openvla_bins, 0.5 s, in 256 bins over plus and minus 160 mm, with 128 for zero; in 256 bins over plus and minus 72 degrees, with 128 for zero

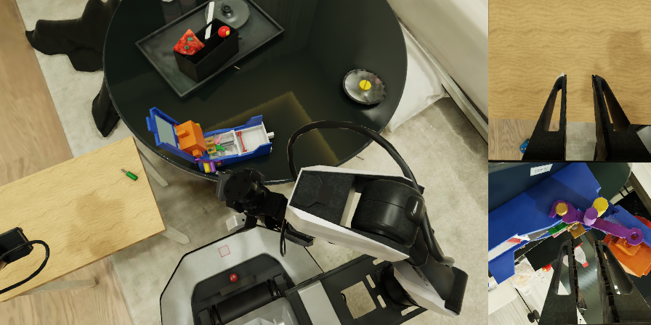R -44 22 686, -54 -40 74, -82 5 -57, 15. L -450 143 575, -26 -22 94, 89 -42 15, 21. Camera 742, 0 -34 -94

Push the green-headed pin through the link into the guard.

128 128 128 128 128 128 36 128 128 128 128 128 128 56
